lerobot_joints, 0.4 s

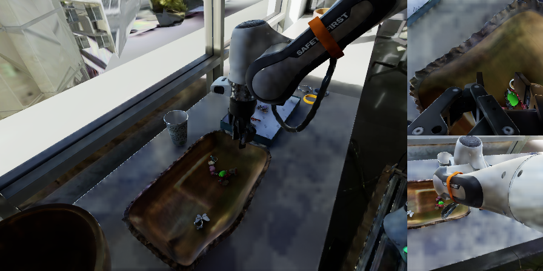R joints 10 4 4 -134 0 140 -49, 493 130 96, -1 2 -100, -89 46 2, 42. Camera 203 568 574, 54 -53 -66, -72 -69 -4
{"j1.pos": 10.1, "j2.pos": 4.3, "j3.pos": 4.1, "j4.pos": -134.4, "j5.pos": 0.4, "j6.pos": 139.6, "j7.pos": -49.1, "grip.pos": 48}

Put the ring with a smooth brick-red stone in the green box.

{"j1.pos": 13.4, "j2.pos": 3.2, "j3.pos": 5.9, "j4.pos": -137.0, "j5.pos": -2.0, "j6.pos": 140.8, "j7.pos": -33.9, "grip.pos": 48}
